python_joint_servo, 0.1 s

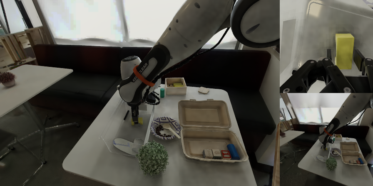R joints 13 51 -9 -92 11 143 -42, 685 59 31, 2 0 -100, -64 77 -1, 44. Camera 274 464 589, 56 -61 -56, -77 -63 -8
arm.servo_j([0.223, 0.897, -0.153, -1.598, 0.200, 2.498, -0.731])
arm.gripper.move(0.044)

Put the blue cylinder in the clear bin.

arm.servo_j([0.227, 0.708, -0.160, -1.717, 0.195, 2.403, -0.732])
arm.gripper.move(0.045)
